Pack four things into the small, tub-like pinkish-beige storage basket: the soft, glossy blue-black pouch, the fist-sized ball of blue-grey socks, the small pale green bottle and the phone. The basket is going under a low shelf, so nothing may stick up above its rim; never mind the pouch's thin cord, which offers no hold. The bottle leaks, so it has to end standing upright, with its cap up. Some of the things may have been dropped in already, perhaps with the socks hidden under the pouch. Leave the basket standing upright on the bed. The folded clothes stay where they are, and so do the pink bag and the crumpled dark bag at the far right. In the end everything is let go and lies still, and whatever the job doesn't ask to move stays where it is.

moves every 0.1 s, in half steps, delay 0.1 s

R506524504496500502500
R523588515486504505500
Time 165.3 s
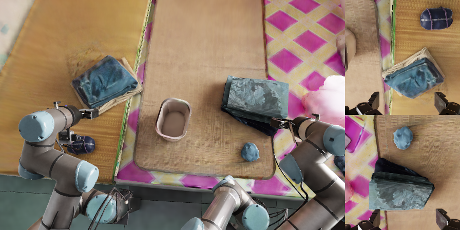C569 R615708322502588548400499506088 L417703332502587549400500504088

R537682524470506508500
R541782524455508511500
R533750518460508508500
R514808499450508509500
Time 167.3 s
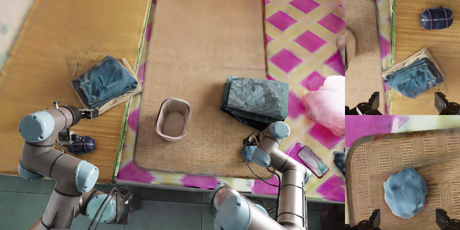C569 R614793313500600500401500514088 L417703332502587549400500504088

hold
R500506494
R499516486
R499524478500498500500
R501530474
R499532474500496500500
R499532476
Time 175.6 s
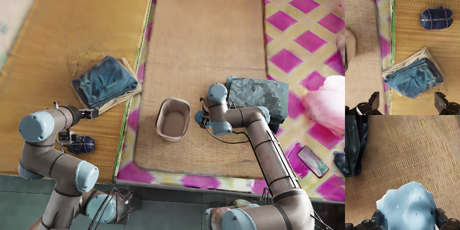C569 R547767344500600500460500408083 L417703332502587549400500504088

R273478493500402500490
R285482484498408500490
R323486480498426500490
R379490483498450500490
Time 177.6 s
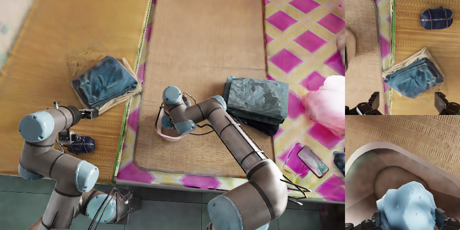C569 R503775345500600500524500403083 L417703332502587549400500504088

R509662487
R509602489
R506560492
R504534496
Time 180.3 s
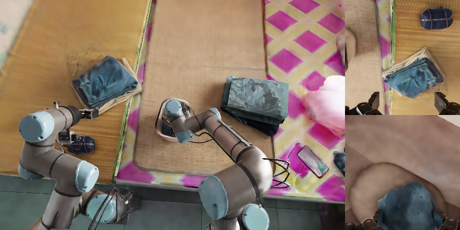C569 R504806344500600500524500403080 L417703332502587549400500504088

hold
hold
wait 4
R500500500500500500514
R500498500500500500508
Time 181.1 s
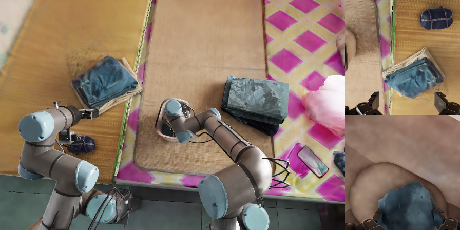C569 R504806344500600500524500403080 L417703332502587549400500504088

R500498500500500500508
R500496500500500500508
R500486500500500500507
R500474500
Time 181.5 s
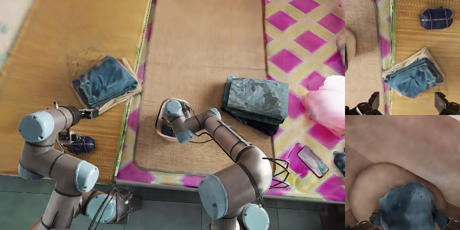C569 R504806344500600500524500403087 L417703332502587549400500504088

R500474502
R498476504
R498484504
R498490504
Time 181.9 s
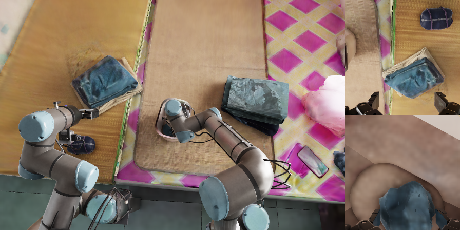C569 R505804344500600499524499403087 L417703332502587549400500504088

R498492502
R500496502
hold
hold
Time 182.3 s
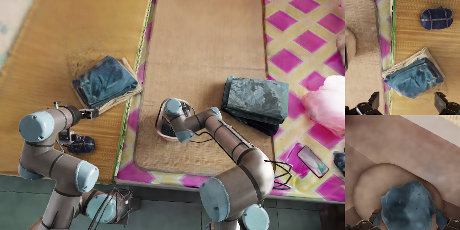C569 R504803344500600500524500403087 L417703332502587549400500504088

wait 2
R498482502
R496428508
R495356510
R496290506
R500260498
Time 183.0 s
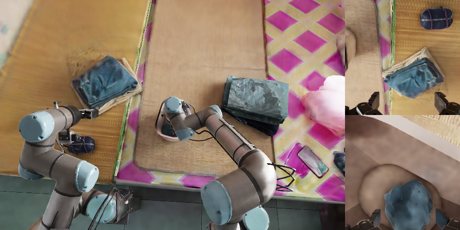C569 R504799345500600500524500403087 L417703332502587549400500504088

R503284490
R505342488
R503400490
R502446492
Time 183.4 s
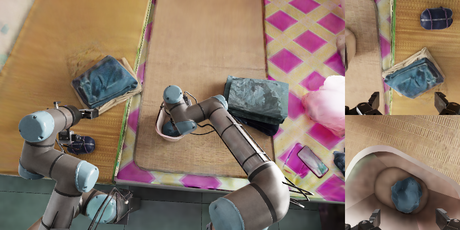C569 R504771345500600500524500403087 L417703332502587549400500504088

R502474496
R500488498
R500494498
hold
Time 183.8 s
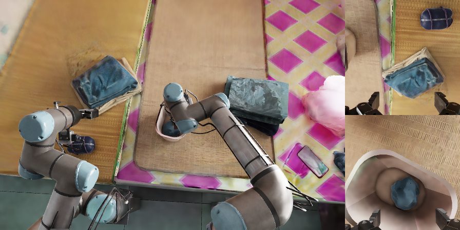C569 R505766344500600500524500403087 L417703332502587549400500504088

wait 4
R506502506
R529504518500504500500
R564506538500510500500
R612508564500518500500
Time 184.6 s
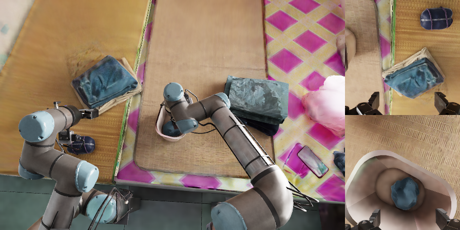C569 R505765345500600500523500403087 L417703332502587549400500504088

R661510583500526500500
R712512596500534500500
R760514601500542500500
R715512578500534500500
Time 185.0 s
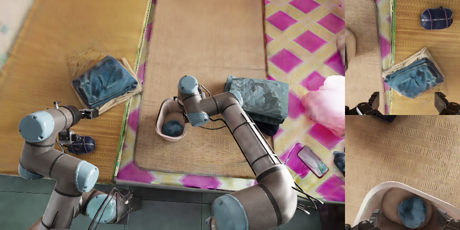C569 R519766352500600500516500401087 L417703332502587549400500504088

R748514570500538500500
R782516558500542500500
R733514543500534500500
R776516530500540500500
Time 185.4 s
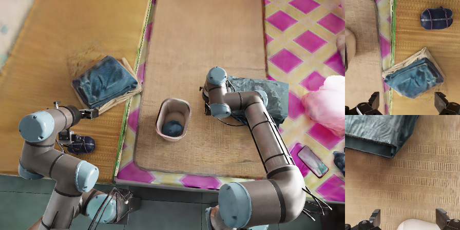C569 R552768363500600500498500400087 L417703332502587549400500504088

R705512516500530500500
R754514501500538500500
R799516477500546500500
R751514476500538500500
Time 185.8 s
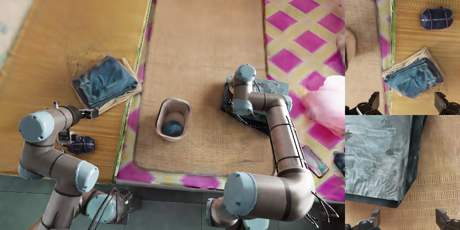C569 R581769366500600500483500402087 L417703332502587549400500504088

R789516447500544500500
R714512454500534500500
R750516426500540500500
R778518394500546500500
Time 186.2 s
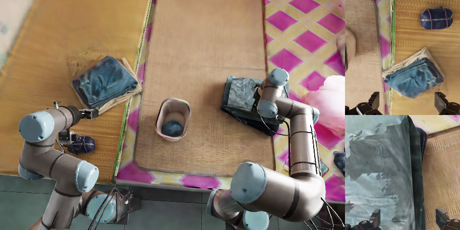C569 R614771362500600500466500406087 L417703332502587549400500504088

R729516407500538500500
R751516373500544500500
R681512401500532500500
R701514370500538500500
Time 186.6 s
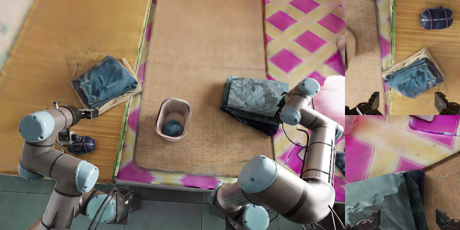C569 R643773351500600500450500413087 L417703332502587549400500504088

R711516342500542500500
R669514366500534500500
R675516342500538500500
R666516328500538500500
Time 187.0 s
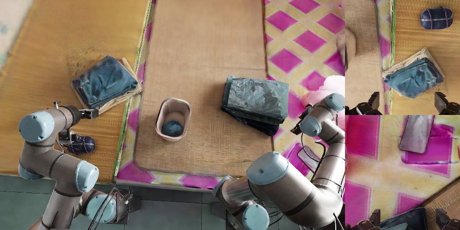C569 R667774335500600500437500422087 L417703332502587549400500504088

R661516312500540500500
R649516311500540500500
R626514324500536500500
R598512350500530500500
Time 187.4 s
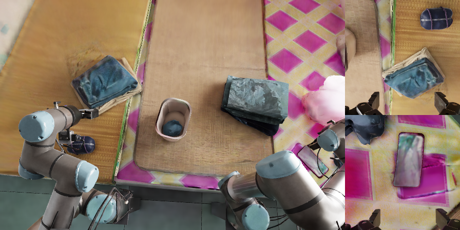C569 R686776314500600500426500433087 L417703332502587549400500504088

R568508388500522500500
R542506425500514500500
R522504457500508500500
R511504477
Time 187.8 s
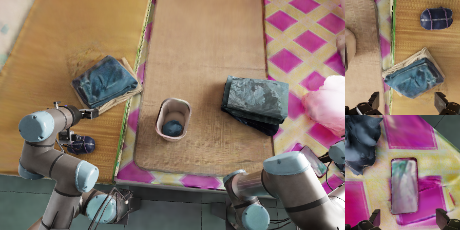C569 R696777300500600500419500441087 L417703332502587549400500504088

R505502488
R502502494
R502502496
hold
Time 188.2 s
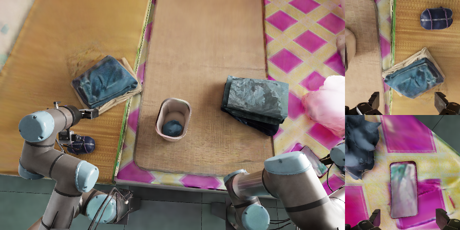C569 R697777298500600500419500442087 L417703332502587549400500504088

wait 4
L496502506500496500500
L485512521498486500500
L466526544496470498500
L440544572494450496500
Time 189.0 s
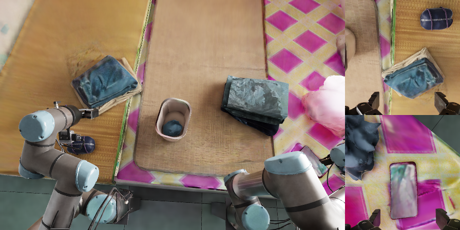C569 R697777297500600500419500442087 L417704333501587549400500502088

L409564597492430496500
L379586617490412497500
L345610629490396497500
L313636631492384496500
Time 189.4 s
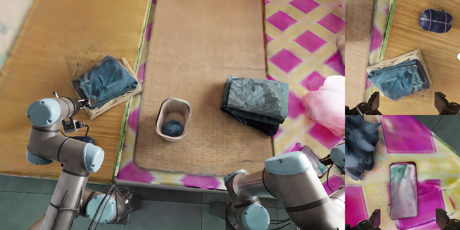C569 R697777297500600500419500442087 L407711343490589545403501476088

L345612599494408498500
L323628590496402500500
L302646576496396502500
L337620555498416502500
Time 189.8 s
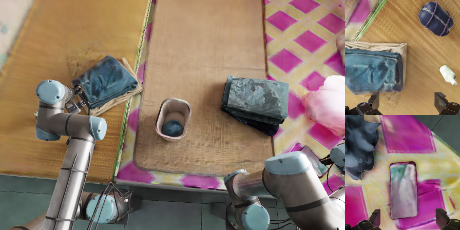C569 R697777298500600500419500442087 L387725357474590534422501438088

L312642545500408504500
L295658528500402506500
L333628516500422504500
L318646502502416506500
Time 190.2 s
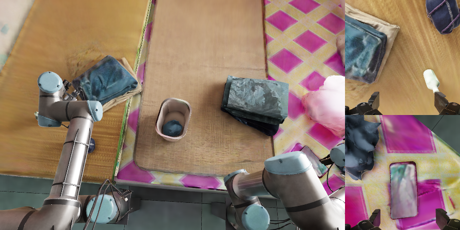C569 R697777298500600500419500442087 L365742363462590521451499413088

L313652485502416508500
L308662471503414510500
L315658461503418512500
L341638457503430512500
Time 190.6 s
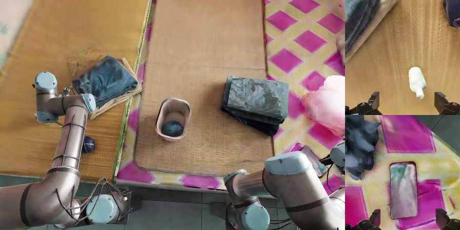C569 R697777298500600500419500442087 L343760362454589506484499401088

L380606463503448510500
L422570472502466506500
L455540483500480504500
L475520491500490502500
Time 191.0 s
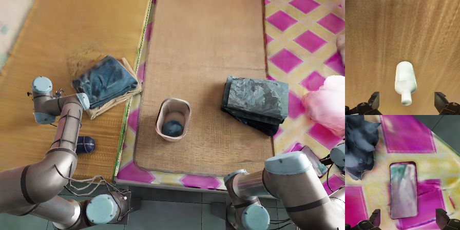C569 R697777298500600500419500442087 L328773358451587496507499400088

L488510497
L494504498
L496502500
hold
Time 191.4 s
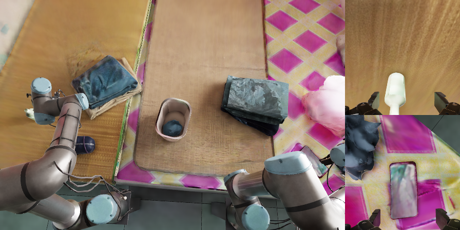C569 R697777298500600500419500442087 L326776357450587494511499401088

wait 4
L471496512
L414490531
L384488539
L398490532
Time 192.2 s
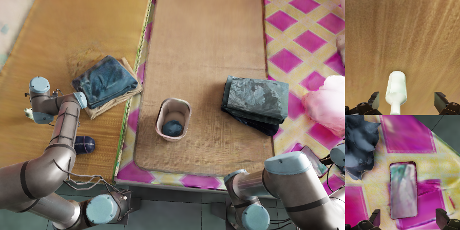C569 R697777298500600500419500442087 L322775359450586494511500401088

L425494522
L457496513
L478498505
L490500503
